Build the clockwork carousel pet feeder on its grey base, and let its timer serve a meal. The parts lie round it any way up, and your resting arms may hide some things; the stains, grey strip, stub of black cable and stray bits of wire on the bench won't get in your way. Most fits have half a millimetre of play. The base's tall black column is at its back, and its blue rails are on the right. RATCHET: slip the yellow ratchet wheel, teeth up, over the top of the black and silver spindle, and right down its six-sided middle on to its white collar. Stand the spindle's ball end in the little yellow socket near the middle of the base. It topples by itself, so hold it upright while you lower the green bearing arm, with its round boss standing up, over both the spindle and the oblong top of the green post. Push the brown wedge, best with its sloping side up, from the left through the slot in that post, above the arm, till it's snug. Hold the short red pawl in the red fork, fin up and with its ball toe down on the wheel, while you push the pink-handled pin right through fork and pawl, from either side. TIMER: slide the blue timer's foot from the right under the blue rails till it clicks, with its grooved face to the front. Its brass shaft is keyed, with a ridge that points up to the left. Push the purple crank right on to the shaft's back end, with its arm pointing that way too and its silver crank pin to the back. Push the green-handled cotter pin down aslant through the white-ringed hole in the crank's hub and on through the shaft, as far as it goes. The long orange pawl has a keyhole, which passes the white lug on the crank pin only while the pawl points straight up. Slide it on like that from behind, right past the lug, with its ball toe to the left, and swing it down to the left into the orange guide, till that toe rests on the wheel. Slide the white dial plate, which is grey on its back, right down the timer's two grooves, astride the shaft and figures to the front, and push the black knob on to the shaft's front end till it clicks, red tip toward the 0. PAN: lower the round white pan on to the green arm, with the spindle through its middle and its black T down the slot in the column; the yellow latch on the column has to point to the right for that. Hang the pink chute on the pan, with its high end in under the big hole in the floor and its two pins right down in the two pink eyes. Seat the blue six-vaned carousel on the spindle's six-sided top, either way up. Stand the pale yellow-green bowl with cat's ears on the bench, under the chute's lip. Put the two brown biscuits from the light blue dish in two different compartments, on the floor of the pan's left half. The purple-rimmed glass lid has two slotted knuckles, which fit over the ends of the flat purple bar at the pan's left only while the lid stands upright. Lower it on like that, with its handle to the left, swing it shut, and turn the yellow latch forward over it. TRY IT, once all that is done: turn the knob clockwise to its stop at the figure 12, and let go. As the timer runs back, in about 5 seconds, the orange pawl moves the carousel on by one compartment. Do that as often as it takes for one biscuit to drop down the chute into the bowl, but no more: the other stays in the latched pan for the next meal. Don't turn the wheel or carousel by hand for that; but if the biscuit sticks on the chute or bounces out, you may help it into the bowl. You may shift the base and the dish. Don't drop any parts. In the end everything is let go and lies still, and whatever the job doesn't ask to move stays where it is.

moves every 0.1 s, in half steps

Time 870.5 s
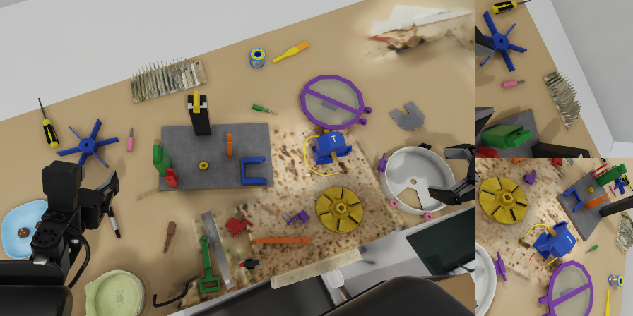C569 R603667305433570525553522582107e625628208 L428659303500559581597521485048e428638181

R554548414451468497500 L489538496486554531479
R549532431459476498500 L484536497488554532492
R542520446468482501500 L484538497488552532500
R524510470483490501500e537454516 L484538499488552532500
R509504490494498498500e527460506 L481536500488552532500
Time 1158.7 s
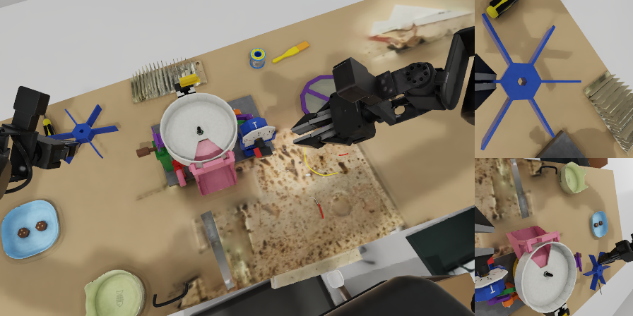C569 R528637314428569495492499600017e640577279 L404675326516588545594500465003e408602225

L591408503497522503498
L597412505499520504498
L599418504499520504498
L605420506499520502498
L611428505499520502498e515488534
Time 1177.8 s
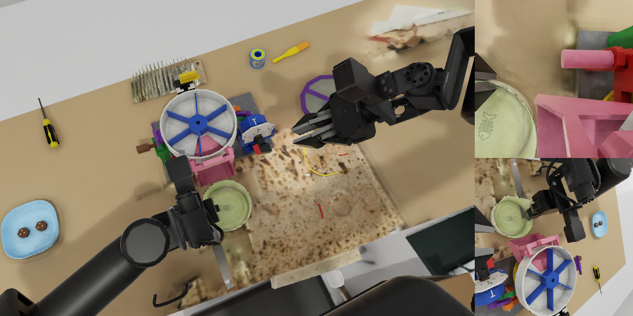C569 R528637314428569495492499600017e640577279 L479699290499597526593492535005e421629217

L503502476496500501496
L510504469494500500496
L505506478
L502506488
L498506493
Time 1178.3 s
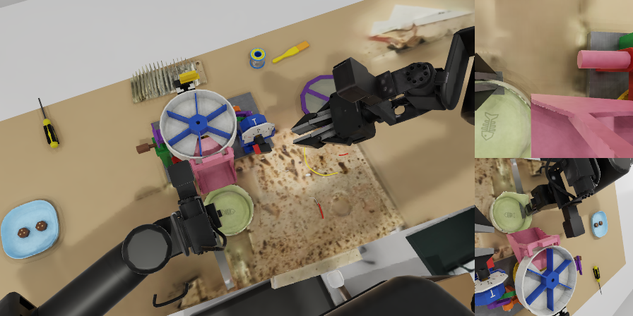C569 R528637314428569495492499600017e640577279 L480699287499597524593493535005e421629216

L498506493
L498504493
L498504493
L498506493
L499506496
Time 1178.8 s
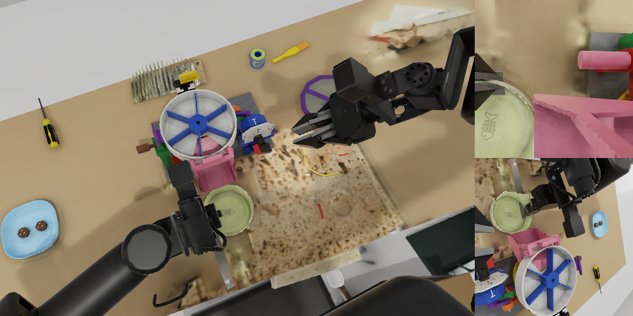C569 R528637314428569495492499600017e640577279 L480699287499597524593493535005e421629216

L499506496
L499504496
L497504495
L497506495
L499504496
L499504496
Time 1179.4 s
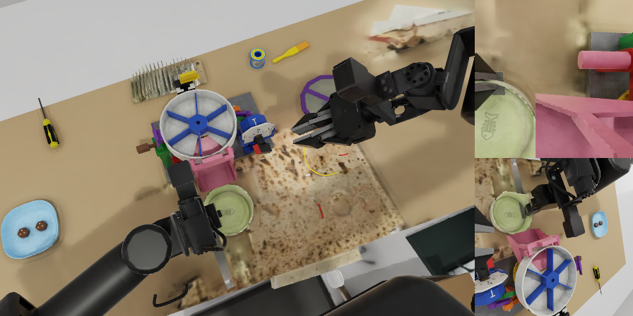C569 R528637314428569495492499600017e640577279 L480699287499597524593493535005e421629216

L497506495
L497506495
L499504496
L499504496
L497506495
L497506495
L499504496
L499504496
L497506495
L499504496
L499504496
L495504503
L491504510
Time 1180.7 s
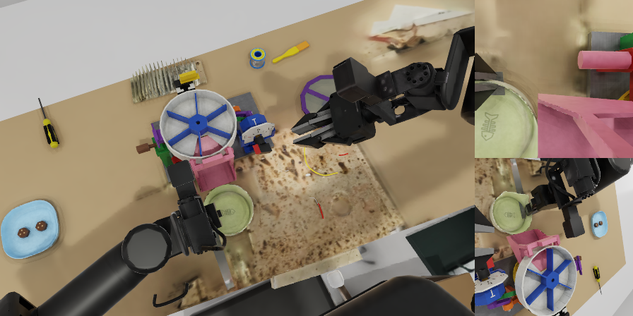C569 R528637314428569495492499600017e640577279 L480699287499597523593493535005e421629217

L487504515
L486502519
L485502521
L485502521
L486502519
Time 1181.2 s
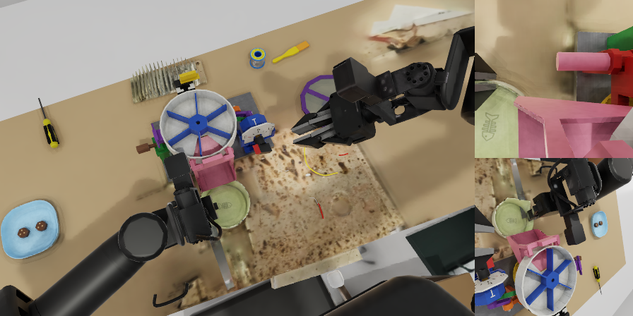C569 R528637314428569495492499600017e640577279 L478699292499597523593493535005e421628219

L486502519e495486517
L488502513e494488513
L490502505
L496502501
L496502499
L496502499
L496502499
L496502499
L496502499
L496502499
L496502499
L496502499
L496502499
hold
L498502499500500500540
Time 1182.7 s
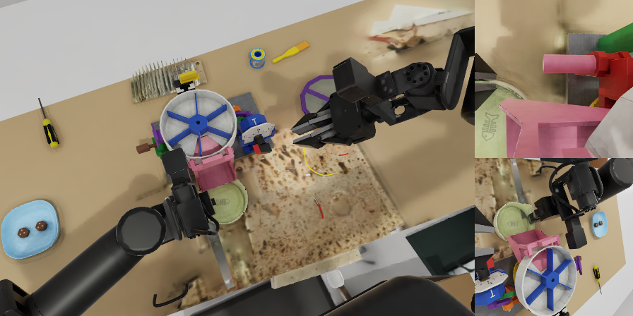C569 R528637314428569495492499600017e640577279 L476699294499597523593493535009e421626221

L498502499500500500540
L504498501500500500534
L506498502501502498515
L508498502501502498505
L505496504
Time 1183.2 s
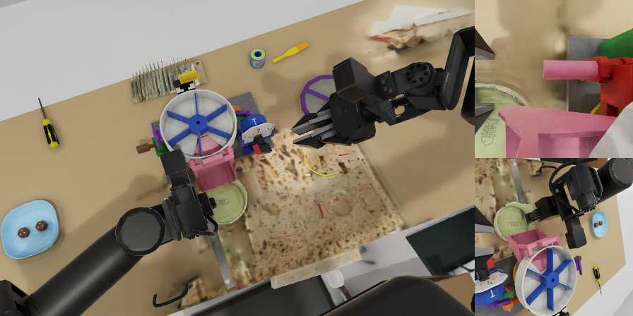C569 R528637314428569495492499600017e640577279 L475700293498597522593494535046e421626221

L507496504
L507496504
L508496502
L508496502
L508476502
L508456502
L508434507
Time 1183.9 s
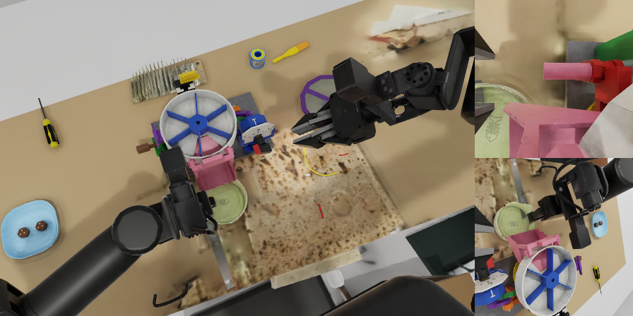C569 R528637314428569495492499600017e640577279 L475695293497598522593495535047e419624221

L508424507
L481448500499516497500
L451476495496530499500
L410488493495528503500
L394488490495526503500e457442482
